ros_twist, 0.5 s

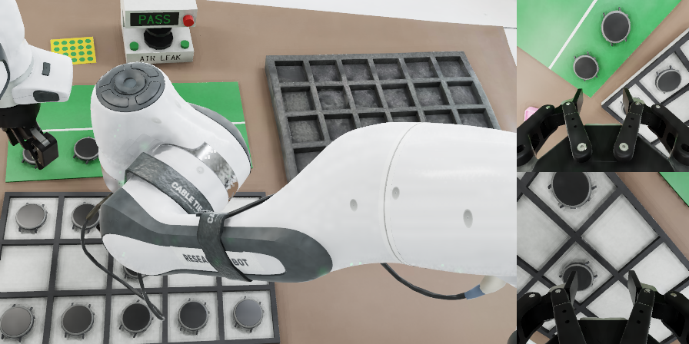R 369 42 71, 1 -1 -100, 74 -68 2, 60. L 491 225 80, 1 0 -100, -68 -73 0, 60. Camera 3 -1 858, 51 -15 -85, -4 -99 15

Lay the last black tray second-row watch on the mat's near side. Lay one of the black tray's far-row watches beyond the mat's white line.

right_twist: {linear: {x: -0.001, y: 0.000, z: 0.000}, angular: {x: 0.00, y: 0.00, z: 0.00}}
right_gripper: {position: 0.060}
left_twist: {linear: {x: 0.002, y: -0.001, z: -0.001}, angular: {x: 0.00, y: -0.01, z: 0.00}}
left_gripper: {position: 0.060}
